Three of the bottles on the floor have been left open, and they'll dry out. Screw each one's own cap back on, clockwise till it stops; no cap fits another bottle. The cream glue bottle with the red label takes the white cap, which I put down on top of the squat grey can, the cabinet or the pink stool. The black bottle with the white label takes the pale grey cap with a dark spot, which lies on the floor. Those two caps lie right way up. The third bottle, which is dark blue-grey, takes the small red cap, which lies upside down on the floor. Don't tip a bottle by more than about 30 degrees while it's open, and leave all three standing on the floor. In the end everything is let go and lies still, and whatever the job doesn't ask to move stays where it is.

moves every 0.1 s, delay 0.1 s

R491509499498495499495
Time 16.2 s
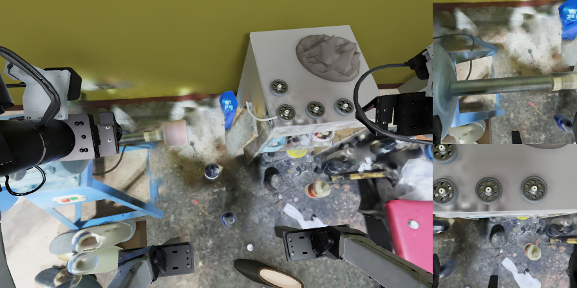C572 R583587297498588547599496512098 L445590284495587548599500512098

R481518499497490498495
R473526498496485497489
R471525498498483496492
R476519497499485496500
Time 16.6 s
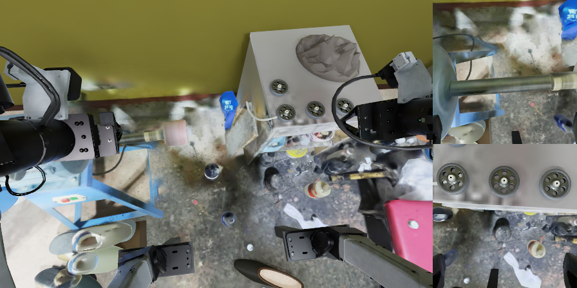C572 R576595296494591540597497523088 L445590284495588548599500512098

R476519496500484496491
R475521496500483496491
R475522496499484496495
R475523496499484496491
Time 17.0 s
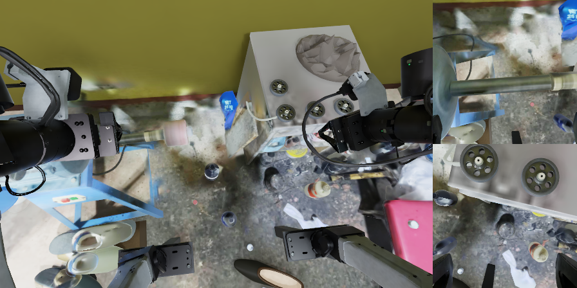C572 R567604294490593535592495540078 L445590284495588548599500512098

R474524496499483496491
R474524495499484496500
R474525495499483496491
R473527495498483496491
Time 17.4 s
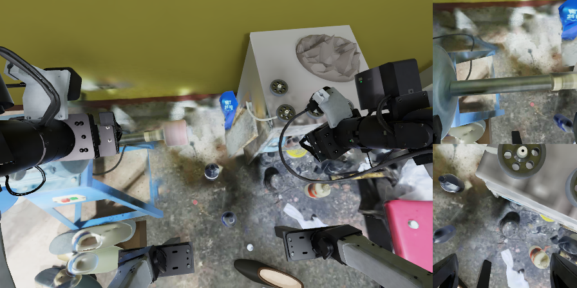C572 R558613291487595529583494556068 L445590284495588548599500512098

R474528495498484496500
R473530494497484496491
R473531493497483495491
R473531493498483495495
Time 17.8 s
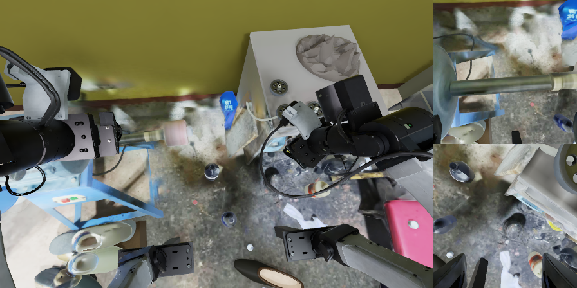C572 R550622288485596524571494570056 L445590284495588548599500512098

R474531493498483496500
R474531492498484496500
R473532492498483496500
R473533491498483495500
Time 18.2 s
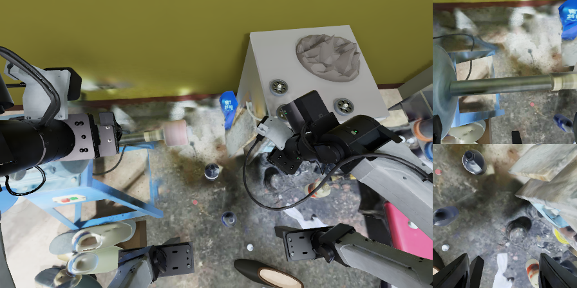C572 R541633284485597518557494582053 L445590284495588548599500512098

R474533491498483495500
R474533491498484495500
R482523494498488497500
R483524494499488497500
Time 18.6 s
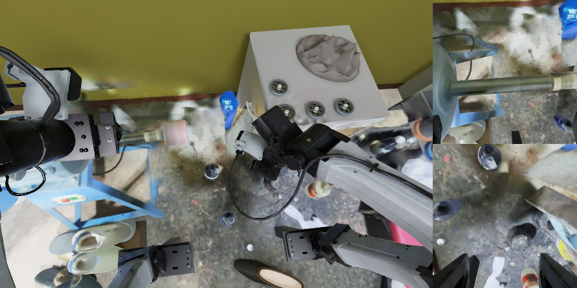C572 R532644281487598512542494591053 L445590284495588548599500512098

R479526494499487497500
R475533491498485496500
R482526493498488497500
R483526494499488497500
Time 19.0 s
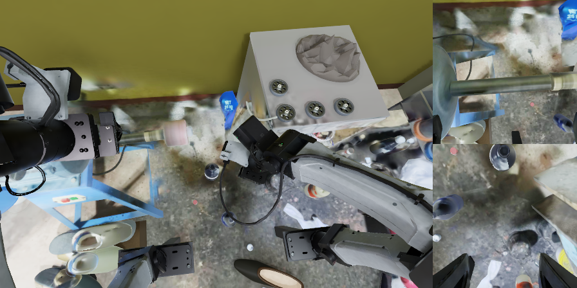C572 R526653278490599508530495595053 L445590284495588548599500512098

R479528494500487497500
R475535491499485496500
R483526493499489497500
R482525496500489498500
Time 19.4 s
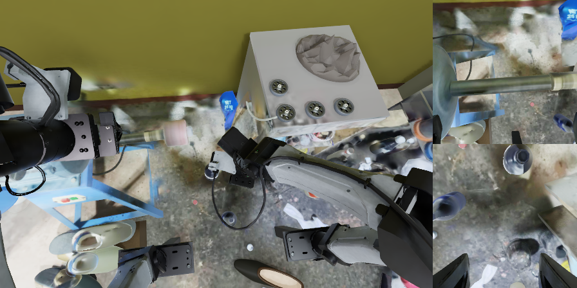C572 R521663275492600505517497598053 L445590284495588548599500512098

R477526497501488499500
R473533494500485498500
R478523497500488499500
R474520502501489500500
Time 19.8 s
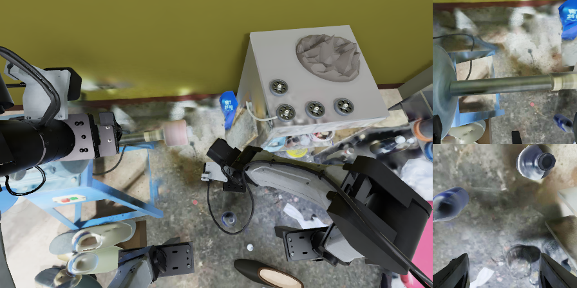C572 R517674271497600501505499600053 L445590284495588548599500512098

R469521503502488501500
R465529500502486501500
R475522499502489501500
R475522500502489501500
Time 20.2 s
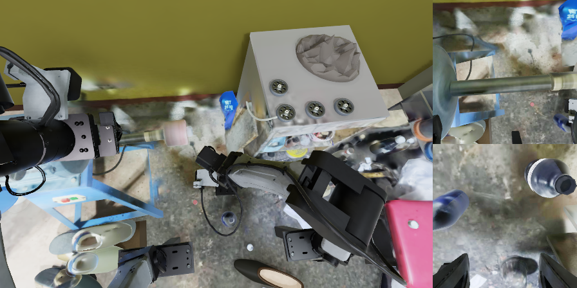C572 R511683269499600500494500600053 L445590284495588548599500512098

R472524501502488501500
R468532499502486500500
R475524498501488500500
R475524498502488501500
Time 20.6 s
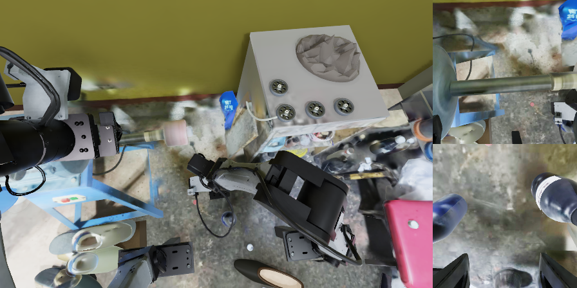C572 R506693267501600499482501598053 L445590284495588548599500512098

R471526499502488502500
R469533497502486502500
R477526497502489501500
R478526497502489501500
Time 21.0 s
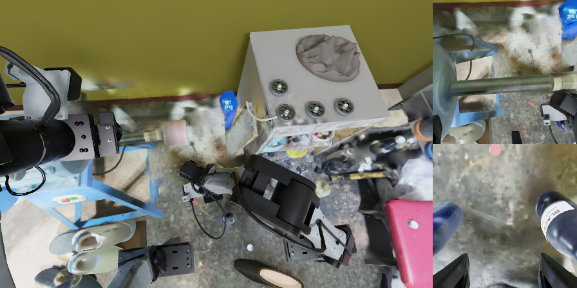C572 R501703264502600499471502596053 L445590284495588548599500512098

R473528497502488502500
R470535495502486502500
R478527495501489501500
R479528495501489501500
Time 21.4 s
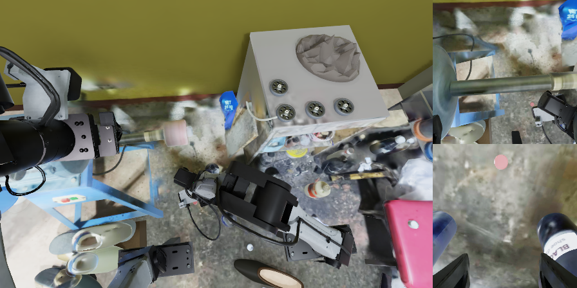C572 R497713262503600499461502592053 L445590284495588548599500512098

R475530496502488502500
R473534493502486502500
R480528493502488501500
R482524494502490502500
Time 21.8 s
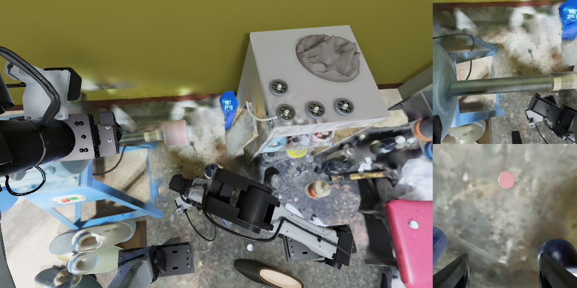C572 R492723259505600499451503587053 L445590284495588548599500512098

R481520498502491503500
R481520498502492503500
R484518497501492502500
R486515497501493502500
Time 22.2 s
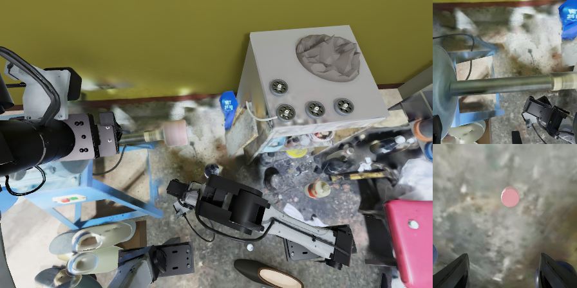C572 R490730257504600500445503583053 L445590284495588548599500512098

R486512498502494502500
R487510498502495502500
R488510499501495502500
R489511499501495502500
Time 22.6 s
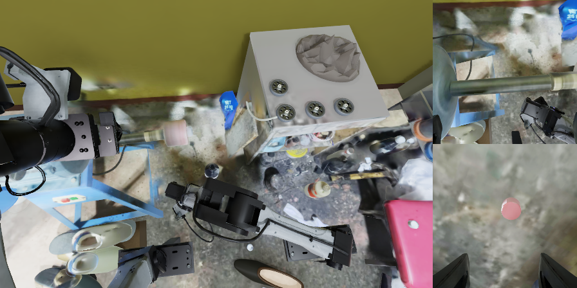C572 R488733256504600501440502580053 L445590284495588548599500512098

R489511499501495502500
R490508499501496502500
R490505499501497502500
R490503500501498502500
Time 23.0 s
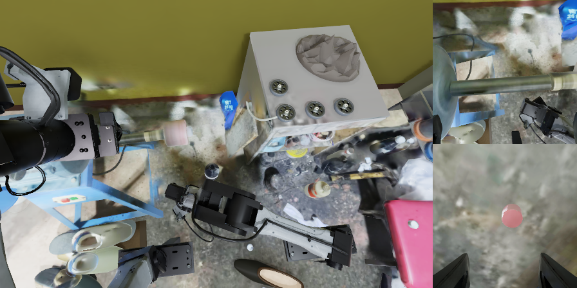C572 R488735256504600501439502579053 L445590284495588548599500512098

R490503501501498502500
R492503500
R493504500
R495503500
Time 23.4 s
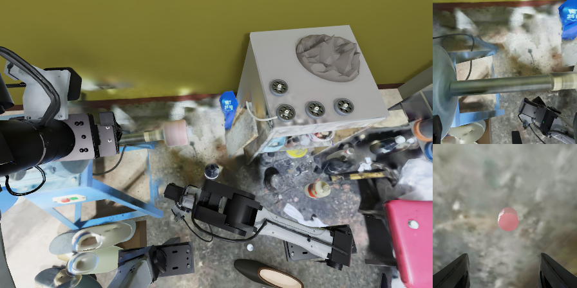C572 R487736256503600501438501579053 L445590284495588548599500512098

R496501500
R498500501
hold
hold
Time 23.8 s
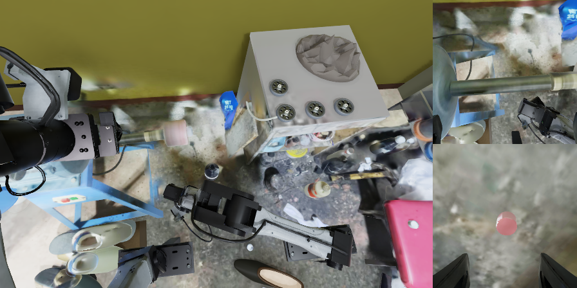C572 R486736256503600501437501578053 L445590284495588548599500512098

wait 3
R498511499
R496519499
R498519498
R501517497
R499513499
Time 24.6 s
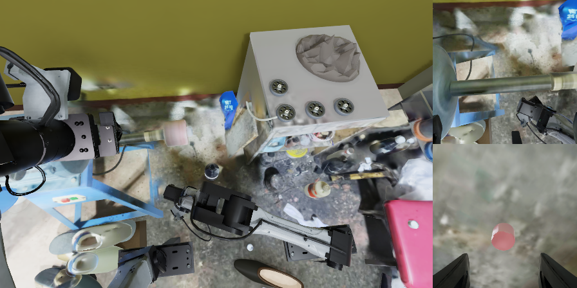C572 R485742255503600501437501577053 L445590284495588548599500512098

R497512500
R499511500
R500508499
R500507499
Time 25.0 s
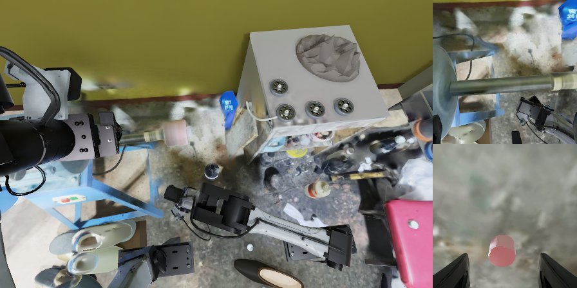C572 R485746255503600501437501577053 L445590284495588548599500512098

R499506500
R499507500
R500508499
R500506499
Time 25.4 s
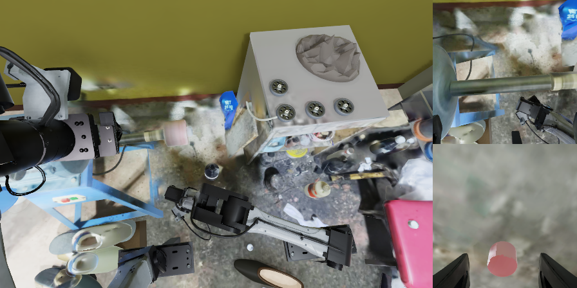C572 R485748255503600501437501577053 L445590284495588548599500512098

R500503499
hold
R498499500
R498499500
R498499500
R498499500
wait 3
R499499500500500500460
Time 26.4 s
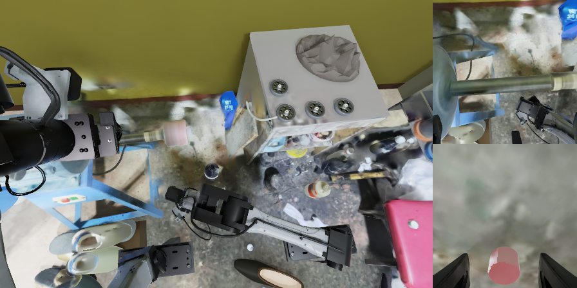C572 R485749255503600501437501577053 L445590284495588548599500512098

R499499500500500500460
R499500500500500500468
R500500500500500500481
R501500500500500500481
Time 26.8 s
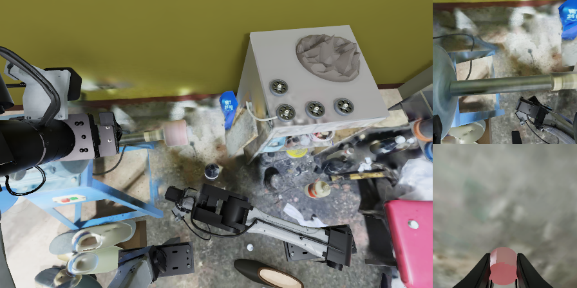C572 R484749255502600502437500577020 L445590284495588548599500512098

R501500500500500500481
R501489500
R501478500
R506472497502500503490 L508506510497502497494
R505466495505500507490 L516512519495504495494
R505465493508500509490 L523516527493505493490
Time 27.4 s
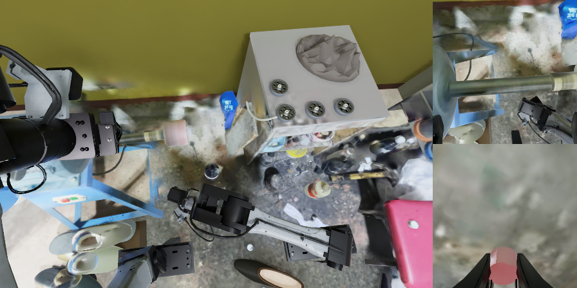C572 R488747254502600502436499577020 L445592285496589546599499511095

R508468490509500508490 L527514530494505492493
R513472489509500507490 L529510531495504491500
R510479494506501504490 L521503521498502493500
R509479495507501503490 L523504520498502493494
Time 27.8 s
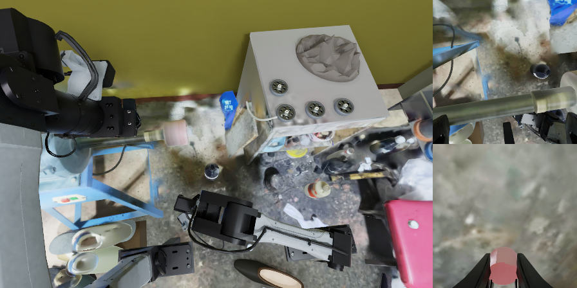C572 R491741249492599510435487575020 L452600294505593536600493505087

R506476494509501505490 L527505522498503492494
R507472489511500506490 L532510527496505491500
R504476492509500505490 L525508521496503492500
R504478492510501503490 L526509520496503493494
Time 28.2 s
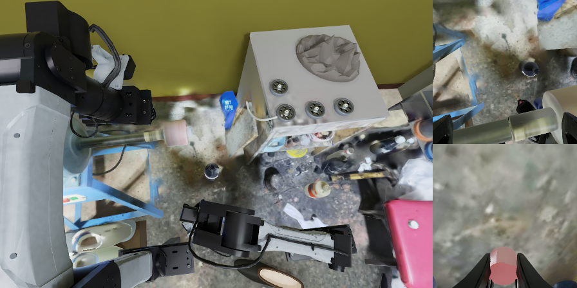C572 R495737245487598518435478572020 L459605301512595529599487501081

R503477490511501503490 L530508520497503492494
R503475486513501503490 L535512524496504491500
R500477491511501504490 L528510519496503492500
R501477493512502503490 L528511517496503493494
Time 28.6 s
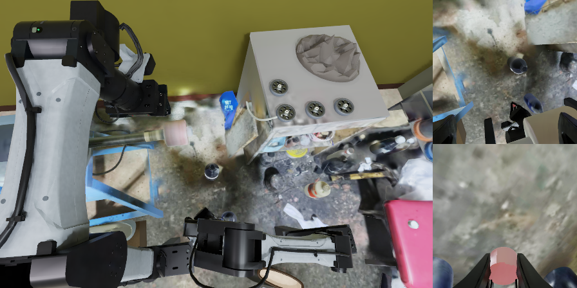C572 R498734239485595527433470568020 L467611307519596521598481498076

R504476493513502502490 L531512516496503492494
R506474491515501502490 L537516518494505491500
R504477493512501502490 L530512514495503492500
R507477495513501501490 L530514512495503493494
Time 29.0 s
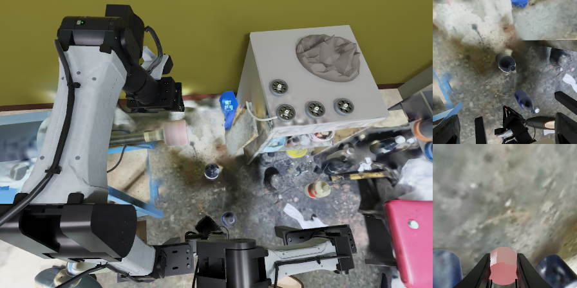C572 R499731235483591538432461562020 L475618311526596513597475495071

R510476495515502500490 L532514510495504492494
R513474493517501500490 L538518511494505491500
R508477495513501502490 L531514509494504492500
R509475497514501502490 L531515506494504492500
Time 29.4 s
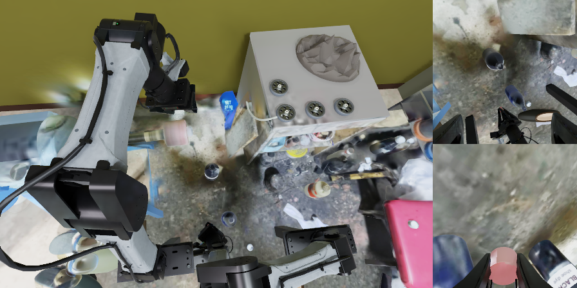C572 R503728230483586549429455555020 L484626314531595504595469492066

R512474498515501501490 L533516505494504492500
R514472496517500502490 L538521503492505491500
R508476497513500503490 L532516502494504493500
R510475498514500503490 L531516498493504492500
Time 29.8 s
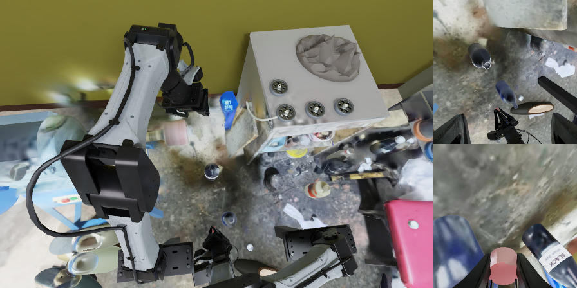C572 R508725227484579560426450546020 L492634315536593494592463490066

R513473499516499503490 L532515494493504492500
R515471497518498503490 L536520492491506491500
R516470497518497504490 L537523484489507491500
R516471499518497505490 L536523479488507491500
